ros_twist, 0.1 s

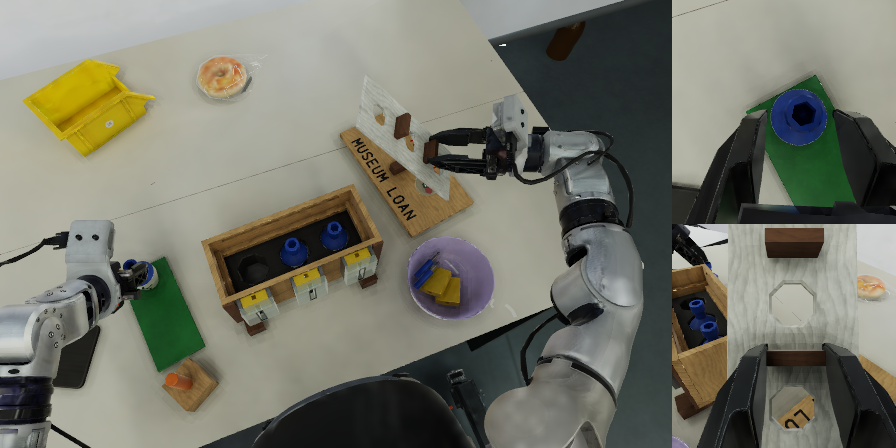R 360 -239 185, 49 85 -18, 87 -49 1, 32. L 381 224 77, 56 -18 -81, -32 -95 0, 38. Camera 82 8 688, 40 -14 -91, -34 -94 0

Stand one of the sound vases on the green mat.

right_twist: {linear: {x: 0.000, y: 0.000, z: 0.000}, angular: {x: 0.00, y: 0.00, z: 0.00}}
right_gripper: {position: 0.000}
left_twist: {linear: {x: -0.027, y: -0.080, z: 0.099}, angular: {x: 0.02, y: -0.03, z: -0.47}}
left_gripper: {position: 0.038}
